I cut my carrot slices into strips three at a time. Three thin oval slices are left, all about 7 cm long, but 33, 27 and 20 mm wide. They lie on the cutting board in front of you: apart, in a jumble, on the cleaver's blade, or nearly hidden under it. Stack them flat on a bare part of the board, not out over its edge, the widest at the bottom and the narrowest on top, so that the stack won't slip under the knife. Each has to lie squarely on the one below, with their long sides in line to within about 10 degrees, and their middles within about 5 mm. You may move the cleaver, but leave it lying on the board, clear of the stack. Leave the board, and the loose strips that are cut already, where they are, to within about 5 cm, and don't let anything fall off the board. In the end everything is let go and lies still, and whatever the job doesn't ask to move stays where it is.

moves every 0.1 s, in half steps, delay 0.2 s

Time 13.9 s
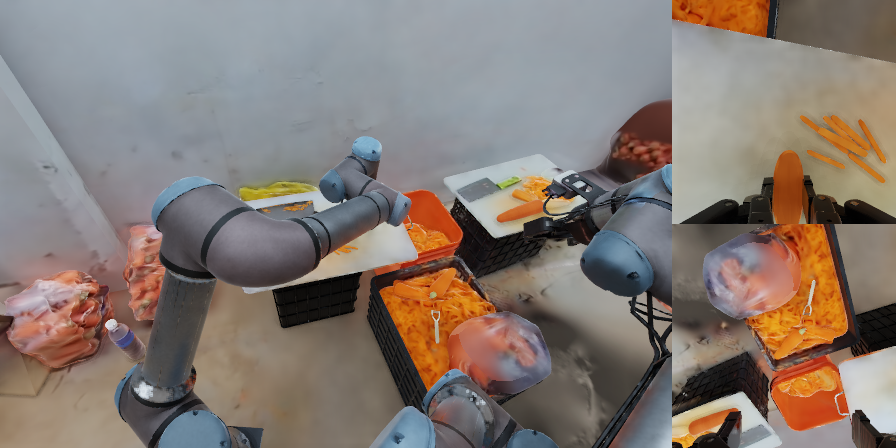C547 R615635367499588547400496506087 L520708440497600506409500458026

L304498469
L320498471
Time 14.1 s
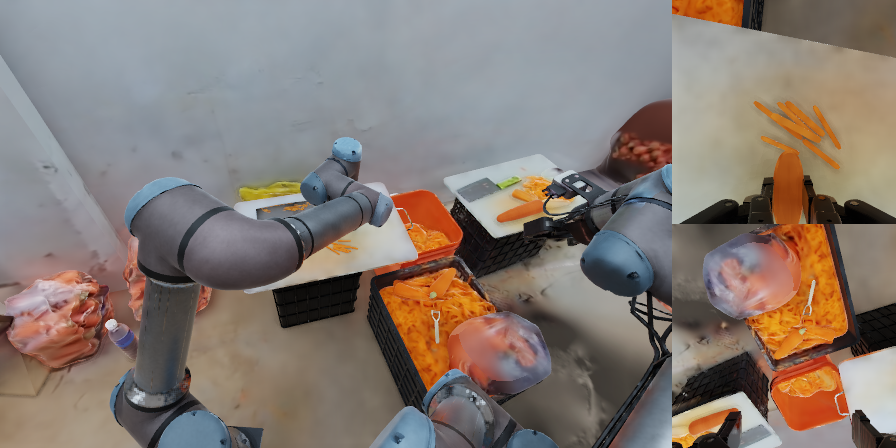C547 R615635367499588547400496506087 L507708438497600506409500458026

L352498476
L380498480
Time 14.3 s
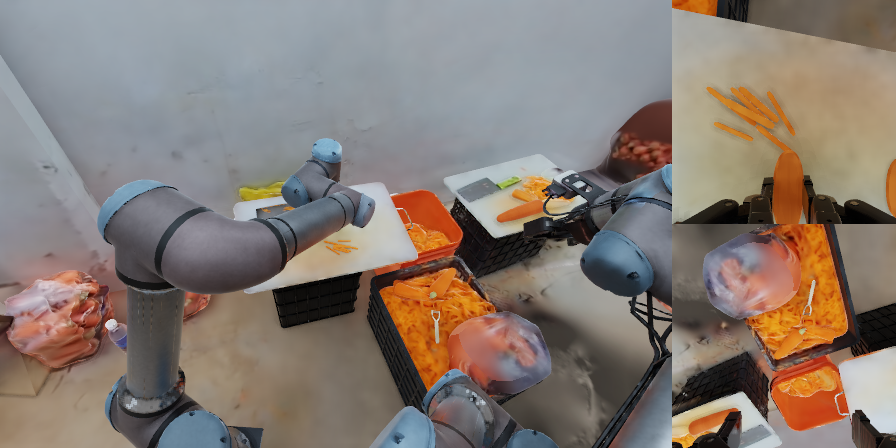C547 R615635367499588547400496506087 L494708436497600506409500458026

L415498487
L441498491
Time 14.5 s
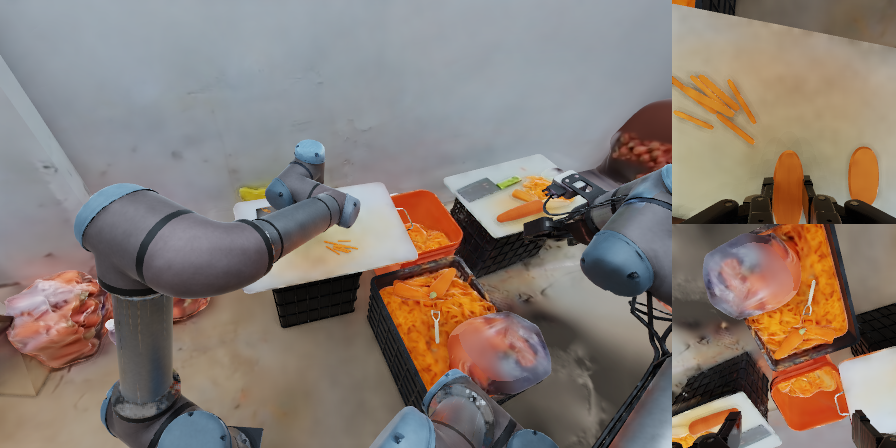C547 R615635367499588547400496506087 L485708434497600506409500458026

L464498495
L480498497
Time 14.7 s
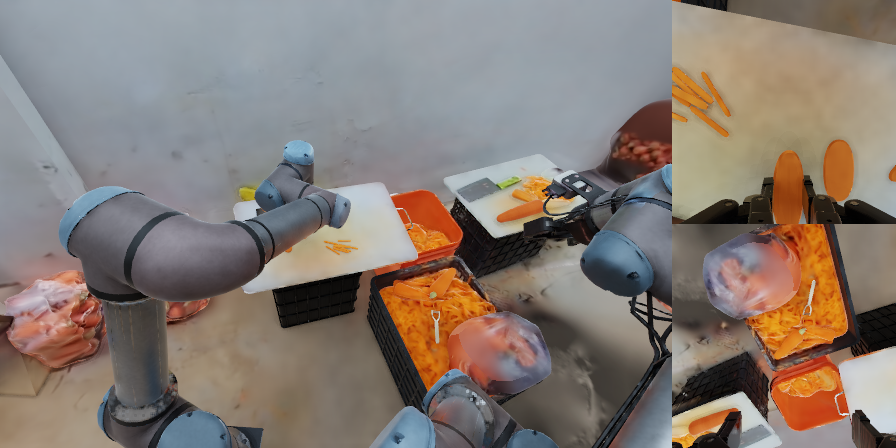C547 R615635367499588547400496506087 L479708433497600506409500458026

L490496499
L496496499
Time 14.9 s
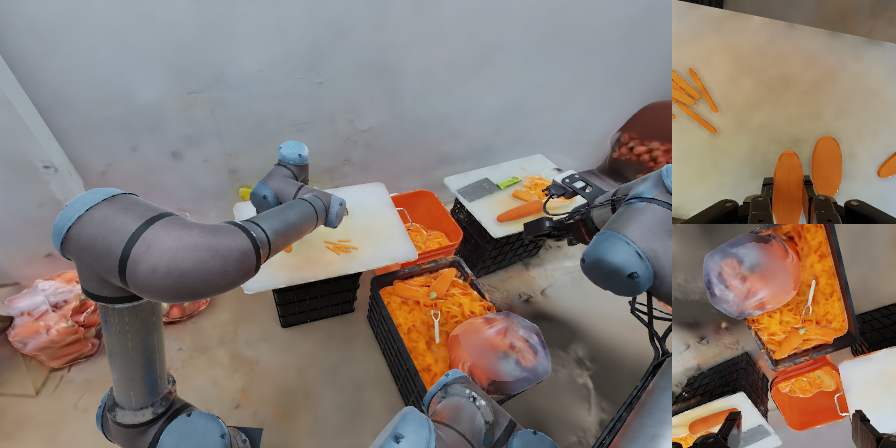C547 R615635367499588547400496506087 L476708433497600506409500458026

hold
hold
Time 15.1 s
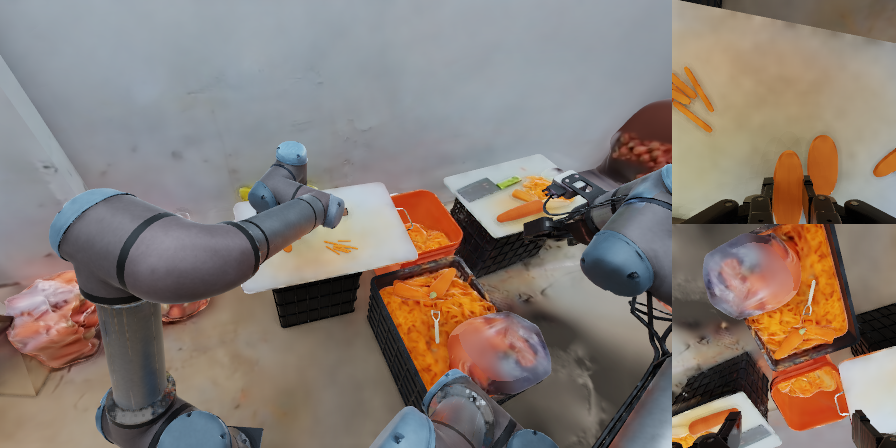C547 R615635367499588547400496506087 L475708433497600506409500458026

hold
hold
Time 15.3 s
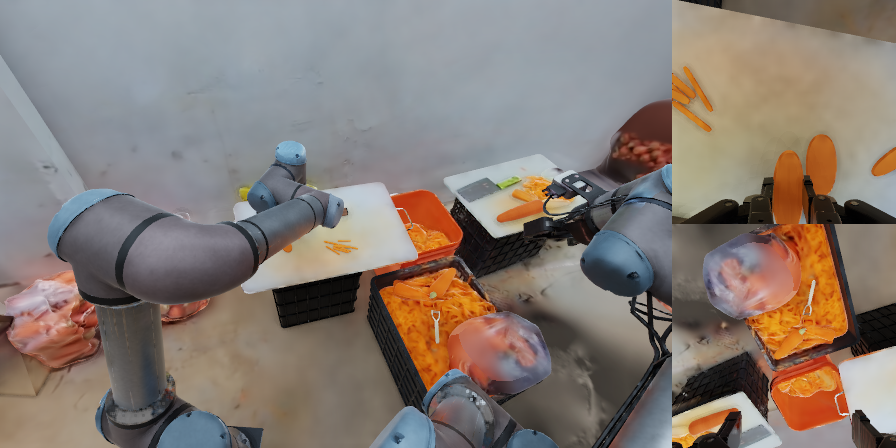C547 R615635367499588547400496506087 L475708433498600506409500458026

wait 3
L497504495
L489508490
L477514480
L466520471
L458526467
